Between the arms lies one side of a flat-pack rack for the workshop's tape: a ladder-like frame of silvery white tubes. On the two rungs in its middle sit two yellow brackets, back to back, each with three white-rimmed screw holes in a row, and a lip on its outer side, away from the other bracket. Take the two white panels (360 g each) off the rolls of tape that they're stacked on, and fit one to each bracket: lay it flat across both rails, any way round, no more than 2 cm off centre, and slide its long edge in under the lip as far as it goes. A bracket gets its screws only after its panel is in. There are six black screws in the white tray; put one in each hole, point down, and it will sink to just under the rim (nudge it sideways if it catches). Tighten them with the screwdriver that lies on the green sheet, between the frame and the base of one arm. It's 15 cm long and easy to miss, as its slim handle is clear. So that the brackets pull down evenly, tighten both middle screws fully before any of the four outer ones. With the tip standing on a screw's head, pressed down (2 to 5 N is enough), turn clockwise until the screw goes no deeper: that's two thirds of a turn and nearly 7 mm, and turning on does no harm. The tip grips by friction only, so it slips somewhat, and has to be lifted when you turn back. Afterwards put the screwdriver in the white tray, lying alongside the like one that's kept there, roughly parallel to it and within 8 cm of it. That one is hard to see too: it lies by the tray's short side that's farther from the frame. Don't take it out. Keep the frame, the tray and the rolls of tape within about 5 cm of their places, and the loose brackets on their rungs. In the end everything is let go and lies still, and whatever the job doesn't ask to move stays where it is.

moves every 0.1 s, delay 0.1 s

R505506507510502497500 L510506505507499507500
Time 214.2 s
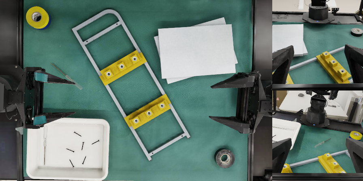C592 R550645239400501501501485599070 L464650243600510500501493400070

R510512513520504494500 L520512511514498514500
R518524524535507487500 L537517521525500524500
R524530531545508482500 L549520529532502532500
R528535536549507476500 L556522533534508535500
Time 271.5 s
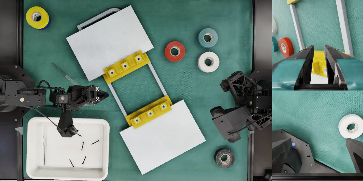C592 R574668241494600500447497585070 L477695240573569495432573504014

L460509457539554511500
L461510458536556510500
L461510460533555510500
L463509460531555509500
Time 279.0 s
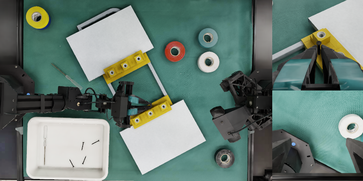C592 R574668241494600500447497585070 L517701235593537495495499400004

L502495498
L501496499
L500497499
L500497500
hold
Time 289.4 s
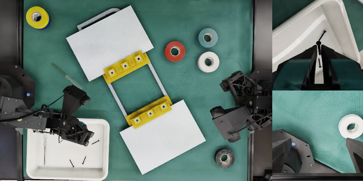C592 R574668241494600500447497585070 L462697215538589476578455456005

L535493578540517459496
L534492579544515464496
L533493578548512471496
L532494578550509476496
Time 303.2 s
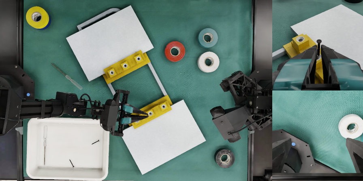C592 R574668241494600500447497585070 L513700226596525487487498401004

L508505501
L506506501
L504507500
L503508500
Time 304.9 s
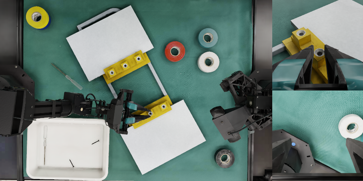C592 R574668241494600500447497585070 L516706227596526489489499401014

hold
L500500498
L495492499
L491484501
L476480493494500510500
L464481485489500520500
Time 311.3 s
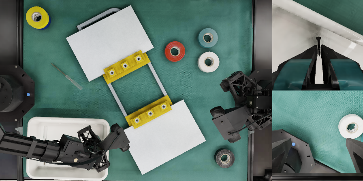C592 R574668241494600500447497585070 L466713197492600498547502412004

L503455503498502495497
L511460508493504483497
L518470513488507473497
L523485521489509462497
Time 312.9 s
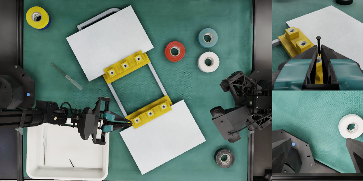C592 R574668241494600500447497585070 L500696220597520489490497401004

L504514500
L500510500
L498509500
L498509500
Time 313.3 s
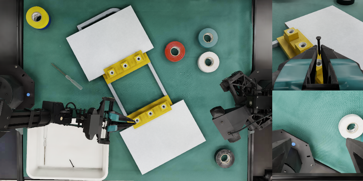C592 R574668241494600500447497585070 L503698220597520489490497401004

L498509500
L498507500
L499504500
L499503500
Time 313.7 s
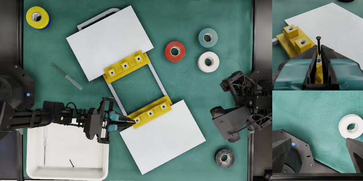C592 R574668241494600500447497585070 L502699220597521489490498401004

L499502500
hold
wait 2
L503504500
L506507500
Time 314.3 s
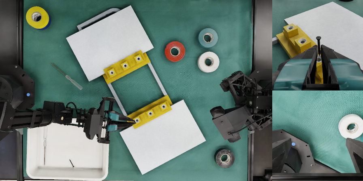C592 R574668241494600500447497585070 L502700220597521489490498401004

L506505500
L506504500
L506505500500499500497
L505506500
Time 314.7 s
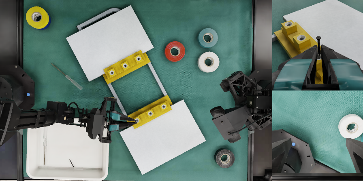C592 R574668241494600500447497585070 L503703220597522489489499401004

L505506500
L504503500
L503503501
L502503500
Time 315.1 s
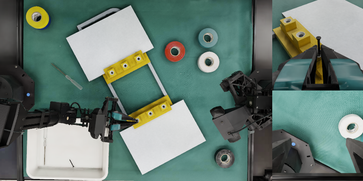C592 R574668241494600500447497585070 L504705220597523490490499401004

L502502500
L502500500
L502499500
L502498500
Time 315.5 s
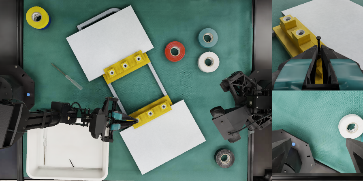C592 R574668241494600500447497585070 L505706220597522490490499401004

L502498500
L502498500
L502498500
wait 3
L500499501499500500514
L500500501500500500511
L500500501500500500508
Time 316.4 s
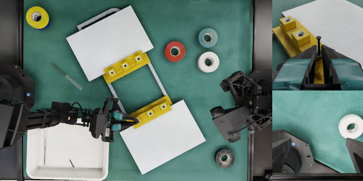C592 R574668241494600500447497585070 L505706220597522490490499401009

hold
hold
hold
hold
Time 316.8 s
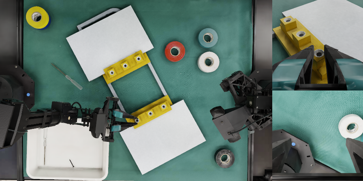C592 R574668241494600500447497585070 L505706220597522490490499401013

hold
L495492500
L490484500
L473481489502505510500
L457483477504511519500
L442490460508519528500
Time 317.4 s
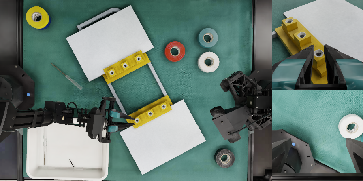C592 R574668241494600500447497585070 L499700218594531486486498401013

L434498451511524534500
L429503446516528536500
L428504448519530536500
L430501448524532536500
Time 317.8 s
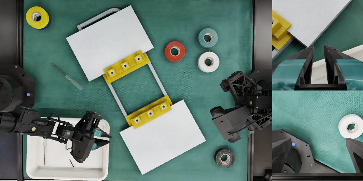C592 R574668241494600500447497585070 L475700201565570470456502410013

L432498448527533536500
L434499451532534535500
L436502453536534534500
L453519466529526524500
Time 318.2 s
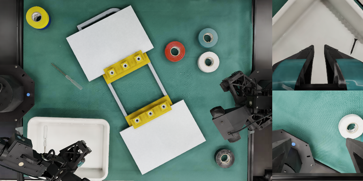C592 R574668241494600500447497585070 L453699184517597485423503436013

L469534477520518516500
L487539490511509508500
L495536496505504503500
L499520497
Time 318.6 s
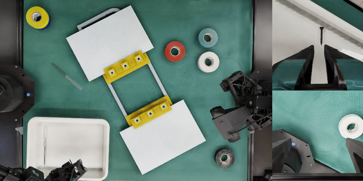C592 R574668241494600500447497585070 L445709179502600501414502449013

L498510499
L496505501
L495503501
L495503501
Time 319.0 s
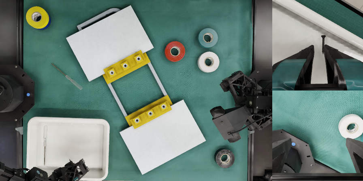C592 R574668241494600500447497585070 L446712178503600500414503450013

L495502501
L496502502
L497502502
L498502501
hold
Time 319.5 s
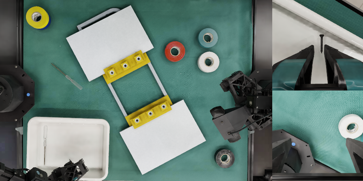C592 R574668241494600500447497585070 L446713178503600501413503450013

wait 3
L499503500500500501500
L499506500
L499506500500501501500
L499507500
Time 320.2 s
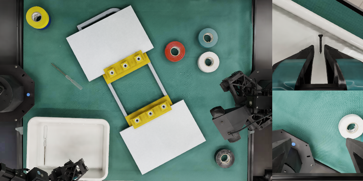C592 R574668241494600500447497585070 L445714178502600502413502451013

L499507499
L499507500
L500506499
L500506499
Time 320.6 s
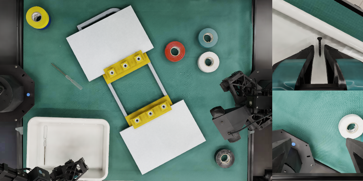C592 R574668241494600500447497585070 L445716179501600502413502451013

L500506499
L499504499
L500500500
hold
L500500500
L499499500
L500498500
L500497500
L500496501
L500495500
L500495500
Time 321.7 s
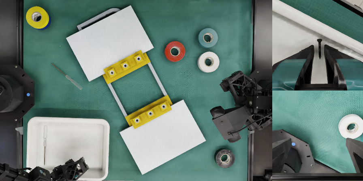C592 R574668241494600500447497585070 L445717179501600502413502451013

L502494499
L501495498
L502495498
L502495498
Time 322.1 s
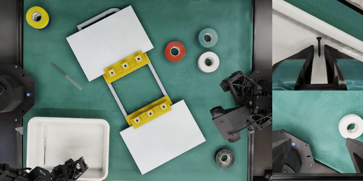C592 R574668241494600500447497585070 L444717179500600503413502451013

L502494497499500499487
L502495498499500499487
L502495498
L502496498
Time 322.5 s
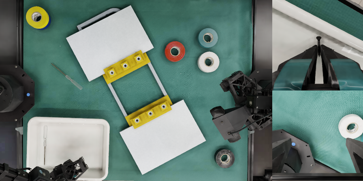C592 R574668241494600500447497585070 L444717179500600503413502451004

L502498498
L501499499
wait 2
L502488499
L501478499
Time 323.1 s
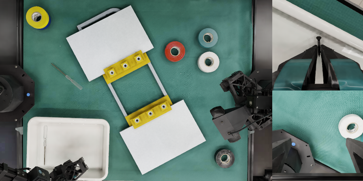C592 R574668241494600500447497585070 L444715179501600502413502451004

L502461501498499499497
L502451505497498498497
L509460523487491488497
L517473542477483478497
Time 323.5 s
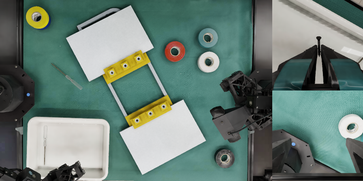C592 R574668241494600500447497585070 L445703180504600498413503450004

L524488562470475470497
L525497571468472466497
L524501574472470464497
L523502576475468465497
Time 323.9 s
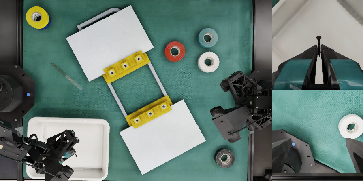C592 R574668241494600500447497585070 L453696199545584470434509425004

L521502575481469468497
L519503576485469472497
L519503576488469475497
L517505576491469478497
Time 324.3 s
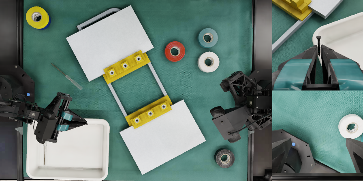C592 R574668241494600500447497585070 L464694228588545482477506403004

L516505576493470479497
L515505575494472479497
L516511566496477481498
L521514556498481482498
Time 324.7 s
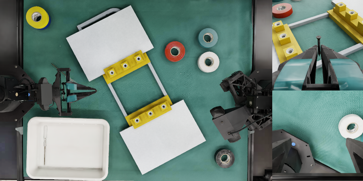C592 R574668241494600500447497585070 L471694250598520508508501400004

L520520534499490490498
L517523518499495496498
L508519506
L501514501
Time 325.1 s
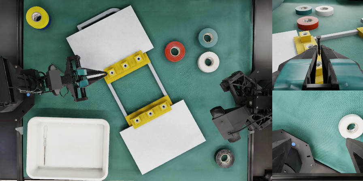C592 R574668241494600500447497585070 L479698262598506520520498402003

L497510500499500503498
L496509500499500503498
L495509500499500503498
L495508500499500503498
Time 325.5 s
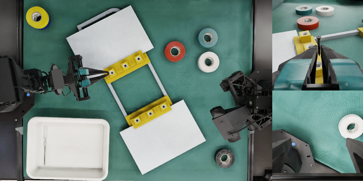C592 R574668241494600500447497585070 L480699262598506520520498402003

L496507500
L496505501
L497504500
L497502501
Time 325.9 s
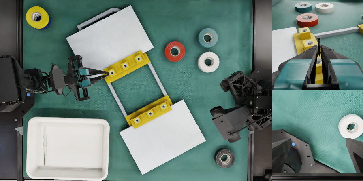C592 R574668241494600500447497585070 L480700262598507520520498402003

L498502500
L498501500
hold
hold
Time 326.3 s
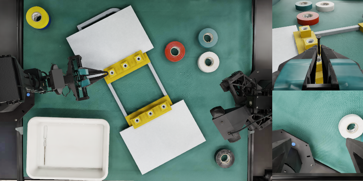C592 R574668241494600500447497585070 L479701262598508520521498402003

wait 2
L505502501
L508504502501499500498
L508504502
L508505502
L508506501
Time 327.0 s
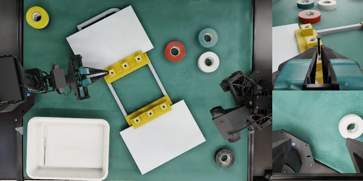C592 R574668241494600500447497585070 L480702263597509522522498402003

L509506501
L509505500
L507505499
L505506499
